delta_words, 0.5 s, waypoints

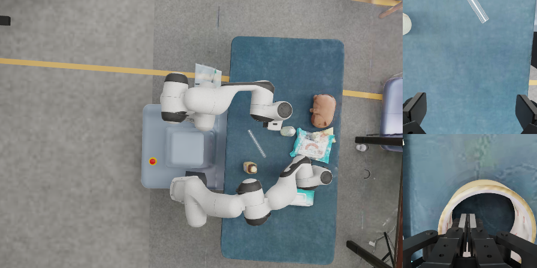R 690 1969 -226, 0 100 1, -19 1 -98, 2. L 399 1711 100, 0 100 1, -100 0 9, 85. Camera 2014, 3 100 0, 100 -3 0

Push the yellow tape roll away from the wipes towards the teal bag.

R away 2 tipnear 1 cw 1 close 2
